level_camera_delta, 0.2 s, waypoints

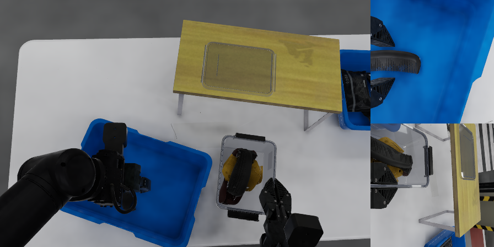R 229 742 111, 8 57 81, 99 5 -13, 4. L -109 854 123, 0 100 1, 100 0 -1, 53. Camera 869, 4 94 33, 100 -4 0

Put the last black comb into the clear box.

R500500500500500500496 L500500499500500500473
